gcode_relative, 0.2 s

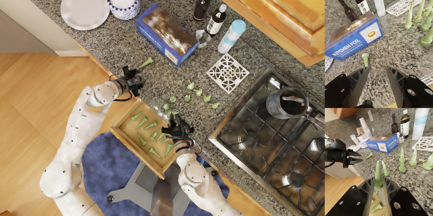R 500 249 114, 63 59 -51, 49 -81 -32, 18. L 593 479 74, 67 -18 -72, -57 -75 -34, 39. Camera 397 250 952, 13 7 -99, 51 -86 0

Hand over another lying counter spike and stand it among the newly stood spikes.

T1 G91 G1 X38.3 Y-14.9 Z-21.7 A-8.7 B-4.3 C2.5 S0.0
T2 G91 G1 X37.5 Y11.7 Z-9.4 A1.4 B-1.9 C6.9 S38.9
